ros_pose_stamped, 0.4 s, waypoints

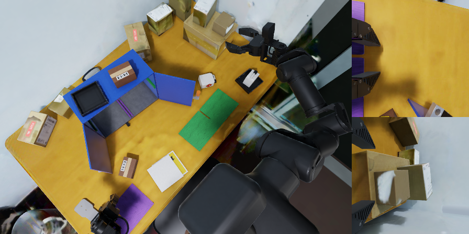R 445 -652 151, 93 3 -38, 2 -100 -5, 100. L 329 276 23, 34 2 -94, 6 -100 -1, 53. Camera 163 26 1028, 21 -22 -95, -73 -69 0
right_pose: {position: {x: 0.4451, y: -0.6518, z: 0.1509}, orientation: {x: -0.830, y: 0.007, z: -0.558, w: 0.026}}
right_gripper: {position: 0.0997}
left_pose: {position: {x: 0.3287, y: 0.2756, z: 0.0227}, orientation: {x: -0.984, y: -0.027, z: -0.175, w: 0.008}}
left_gripper: {position: 0.0529}

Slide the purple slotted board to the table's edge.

right_pose: {position: {x: 0.4008, y: -0.5362, z: 0.1128}, orientation: {x: -0.899, y: 0.023, z: -0.437, w: 0.015}}
right_gripper: {position: 0.0796}
left_pose: {position: {x: 0.3118, y: 0.2731, z: 0.0123}, orientation: {x: -0.985, y: -0.027, z: -0.172, w: 0.006}}
left_gripper: {position: 0.0519}
